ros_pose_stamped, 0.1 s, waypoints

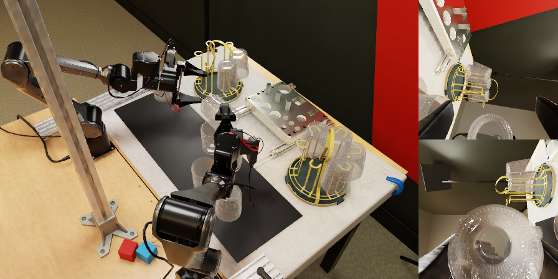R 276 -35 238, 60 80 0, 0 0 -100, 76. L 298 106 245, 78 -59 -19, 21 -4 98, 89. Camera -220 -611 969, 41 54 -74, 79 -61 0
right_pose: {position: {x: 0.2764, y: -0.0352, z: 0.2384}, orientation: {x: -0.670, y: 0.225, z: -0.224, w: 0.671}}
right_gripper: {position: 0.0757}
left_pose: {position: {x: 0.2976, y: 0.1055, z: 0.2447}, orientation: {x: 0.673, y: 0.377, z: 0.255, w: 0.583}}
left_gripper: {position: 0.0895}

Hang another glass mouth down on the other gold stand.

right_pose: {position: {x: 0.2761, y: -0.0350, z: 0.2387}, orientation: {x: -0.670, y: 0.222, z: -0.222, w: 0.672}}
right_gripper: {position: 0.0343}
left_pose: {position: {x: 0.2418, y: 0.0880, z: 0.2374}, orientation: {x: 0.651, y: 0.284, z: 0.279, w: 0.646}}
left_gripper: {position: 0.0897}
